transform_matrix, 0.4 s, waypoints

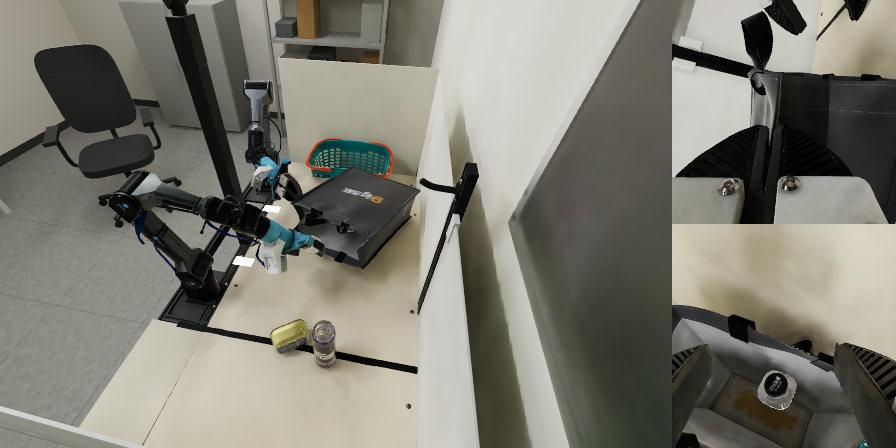R 299 -172 138, 47 37 -80, -88 20 -42, 84. L 221 7 195, 80 -58 -17, -30 -14 -94, 1. Camera 500 -743 839, -14 70 -70, 98 20 0
right matrix: -0.003 -0.884 0.468 0.299 -0.906 0.200 0.372 -0.172 -0.422 -0.423 -0.802 0.138; gripper: 0.084
left matrix: -0.526 -0.302 0.795 0.221 -0.801 -0.137 -0.582 0.007 0.285 -0.943 -0.170 0.195; gripper: 0.001

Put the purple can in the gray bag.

right matrix: 0.393 -0.762 0.515 0.319 -0.915 -0.270 0.299 -0.247 -0.089 -0.589 -0.803 0.157; gripper: 0.088
left matrix: -0.526 -0.301 0.795 0.222 -0.801 -0.137 -0.582 0.007 0.284 -0.944 -0.169 0.195; gripper: 0.000
